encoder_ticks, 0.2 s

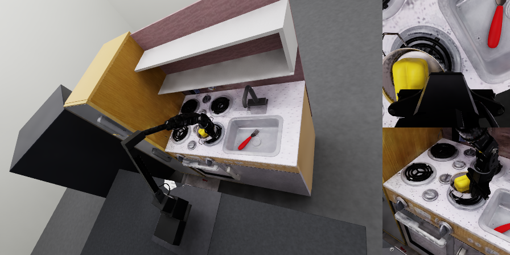R joints -10 25 19 13 44 12, 336 -36 55, 5 11 -99, -51 -85 -12, 6. Camera -1 -503 731, 38 61 -69, 30 -79 -54
1940,2334,2262,2192,2545,2186,6

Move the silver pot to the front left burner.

1996,2320,2275,2187,2536,2221,0
